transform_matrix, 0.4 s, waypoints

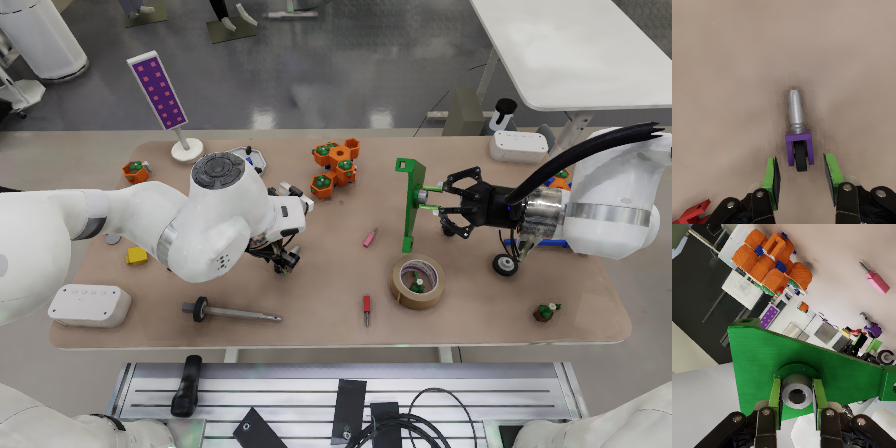R 422 -169 173, 35 91 -23, -77 15 -62, 30. L 351 140 41, 13 -6 -99, -54 -84 -2, 45. Camera -10 -1 721, 56 2 -83, 0 -100 -2
right matrix: 0.532 -0.769 0.354 0.422 -0.394 0.146 0.908 -0.169 -0.750 -0.622 -0.225 0.173; gripper: 0.030
left matrix: 0.835 -0.535 0.127 0.351 -0.532 -0.845 -0.061 0.140 0.140 -0.017 -0.990 0.041; gripper: 0.045

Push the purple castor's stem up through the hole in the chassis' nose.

right gripper: 0.000
left matrix: 0.829 -0.542 0.136 0.355 -0.539 -0.840 -0.063 0.138 0.149 -0.021 -0.989 0.017
